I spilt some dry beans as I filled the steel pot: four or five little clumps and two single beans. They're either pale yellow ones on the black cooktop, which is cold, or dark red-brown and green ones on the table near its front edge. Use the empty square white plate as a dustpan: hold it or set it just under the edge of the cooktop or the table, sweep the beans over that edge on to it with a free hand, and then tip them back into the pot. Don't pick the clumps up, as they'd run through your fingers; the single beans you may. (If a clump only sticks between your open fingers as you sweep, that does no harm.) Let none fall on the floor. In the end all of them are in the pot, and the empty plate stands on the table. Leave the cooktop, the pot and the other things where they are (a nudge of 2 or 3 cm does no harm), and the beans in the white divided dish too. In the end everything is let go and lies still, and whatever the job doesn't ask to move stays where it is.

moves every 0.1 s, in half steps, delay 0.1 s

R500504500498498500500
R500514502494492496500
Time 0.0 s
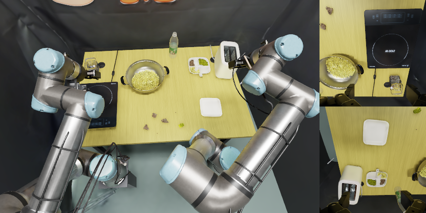C563 R594669390496587549400500492088 L415674378498589545400501494088

R500532504491482491500
R499554508483470485500
R497578512475456478500
R495602514468442474500
R489624515460428467500
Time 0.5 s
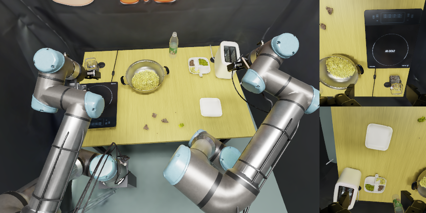C563 R594674391496590543402504481088 L415674378498589545400501494088

R485642515454414463500
R477656514451400460500
R471668512445388458500
R463676507441378456500
R458680503437368456500
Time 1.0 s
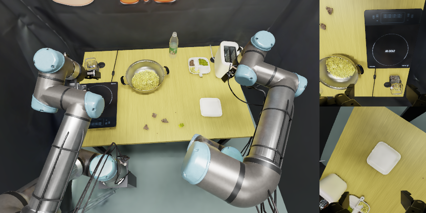C563 R592696393500598519423512438088 L415674378498589545400501494088

R452680499433360453500
R448678496429354453500
R444672492425350455500
R441666490423348455500
R439656488421348456500
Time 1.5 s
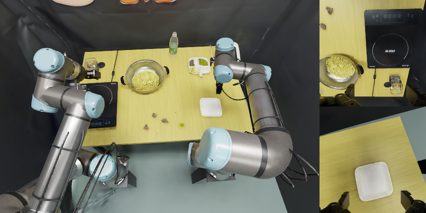C563 R585722394521597491486494401088 L415674378498589545400501494088

R437644488421350456500
R435632485421356456500
R435620485421362456500
R437606488423372457500
R439594488427382459500
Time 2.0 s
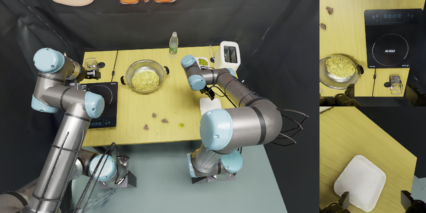C563 R575744392554582482550452429088 L415674378498589545400501494088

R443580490433394461500
R447568490440408464500
R453556491450422468500
R461544491460438473500
R470532494471456480500
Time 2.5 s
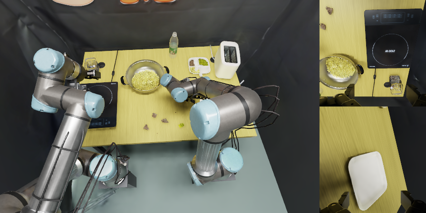C563 R567756390576565493563424482088 L415674378498589545400501494088

R480522497481472487500
R488512497488484493500
R494508498494492496500
R498504498
hold
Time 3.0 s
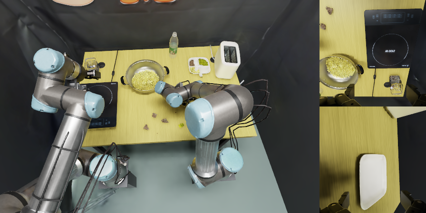C563 R564759390581559499559419499088 L415674378498589545400501494088

hold
hold
R502508500500500500460
R504516502500500500460
R506522502500500502460
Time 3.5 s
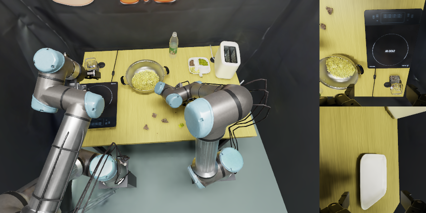C563 R564759390581558499558419500088 L415674378498589545400501494088

R508528505
R510530505500500500460
R510530503500500500460
R510530503500500500469
R510530503500500500471
